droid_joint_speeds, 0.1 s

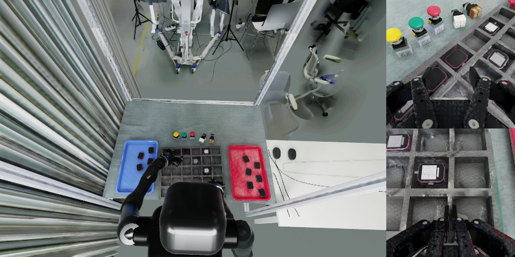R joints 15 -7 25 -118 88 23 63, 294 -153 41, 57 4 -82, 6 -100 0, 7. L joints -20 15 -30 -84 -64 -15 -42, 461 86 80, 58 -50 -65, -66 -76 0, 64. Camera 11 -18 1283, 48 1 -88, 4 -100 1

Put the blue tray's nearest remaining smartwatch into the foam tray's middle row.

[0.00, 0.00, 0.00, 0.00, 0.00, 0.00, 0.00, 1.00, 0.47, 0.75, 0.26, -0.43, 0.34, -0.45, 0.17, 0.28]
